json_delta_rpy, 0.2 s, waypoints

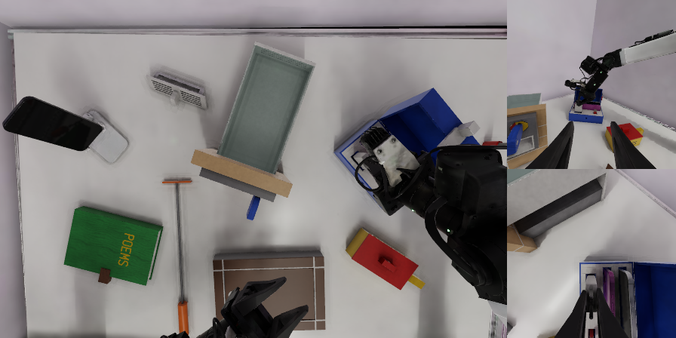R 508 -203 95, 37 32 -87, 65 -76 0, 14. L 309 -39 212, 64 -75 16, -77 -63 13, 49. Camera 537 8 599, -8 2 -100, 0 -100 -2

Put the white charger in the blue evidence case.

{"right": {"position": {"x": -0.4, "y": 1.5, "z": 10.6}, "rotation": {"roll": -0.2, "pitch": -0.3, "yaw": -0.4}, "grip": 0.00}, "left": {"position": {"x": 1.1, "y": -0.2, "z": -1.9}, "rotation": {"roll": 0.1, "pitch": 0.3, "yaw": 0.1}}}
